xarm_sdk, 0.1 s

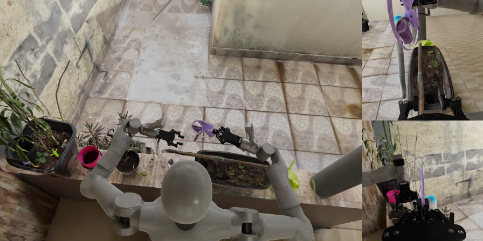R 420 -115 507, 32 94 8, 95 -31 -8, 4. L 417 52 388, -8 -96 -26, -100 8 0, 34. Camera -141 23 1454, 54 3 -84, 9 -100 2
right.set_servo_cartesian([420.5, -114.8, 506.9, -45.5, -83.6, -62.9])
right.set_gripper_position(46)
left.set_servo_cartesian([416.8, 52.4, 388.0, -179.5, -75.0, -95.1])
left.set_gripper_position(412)

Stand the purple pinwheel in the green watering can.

right.set_servo_cartesian([437.4, -130.6, 503.9, -49.8, -84.9, -68.0])
right.set_gripper_position(0)
left.set_servo_cartesian([417.1, 51.4, 388.6, -179.4, -75.2, -95.3])
left.set_gripper_position(422)
